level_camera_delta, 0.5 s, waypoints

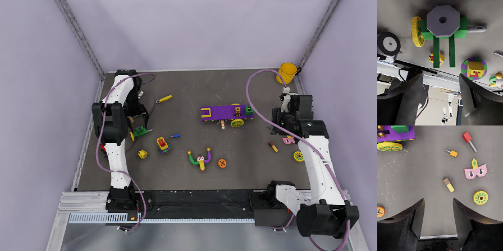R 332 769 412, 4 80 60, 100 -1 -5, 44. L -271 859 478, -4 93 -35, 91 18 37, 56. Camera 954, -4 87 49, 100 4 0

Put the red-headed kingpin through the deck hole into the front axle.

R500500500500500500501 L498514497497500500501
